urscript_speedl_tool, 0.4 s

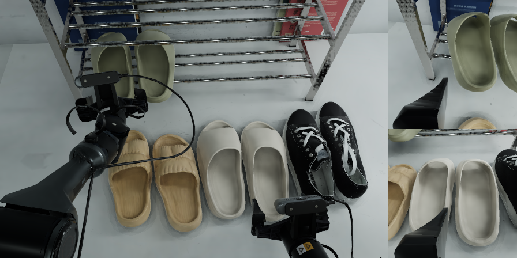R 181 688 247, -12 48 87, 99 3 12, 100. L -188 633 484, -17 53 83, 98 0 20, 100. Camera 777, 0 85 53, 100 0 0

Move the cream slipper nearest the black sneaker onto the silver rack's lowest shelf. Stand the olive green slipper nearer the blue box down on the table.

speedl(in_tool([-0.001, 0.004, -0.001, 0.01, -0.02, 0.02]), a=5) # right
rq_move(0) # right
speedl(in_tool([-0.004, 0.001, 0.002, 0.00, 0.00, 0.00]), a=5) # left
rq_move(0) # left
